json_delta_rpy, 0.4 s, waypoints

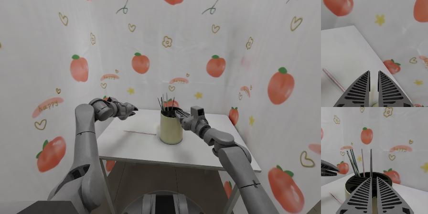R 437 -83 209, 91 40 -10, 40 -92 0, 10. L 520 191 168, 83 -26 -50, 25 -63 74, 22. Base. Camera -242 25 594, 89 -1 -46, 0 -100 0

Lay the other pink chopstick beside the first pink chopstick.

{"right": {"position": {"x": -0.8, "y": 0.8, "z": -0.1}, "rotation": {"roll": -0.1, "pitch": 0.1, "yaw": -0.2}}, "left": {"position": {"x": -0.3, "y": -60.0, "z": 90.0}, "rotation": {"roll": 17.8, "pitch": -5.7, "yaw": -13.2}, "grip": 0.20}, "base": {"forward": -1.0, "left": 0.0, "turn_left": 0.0}}
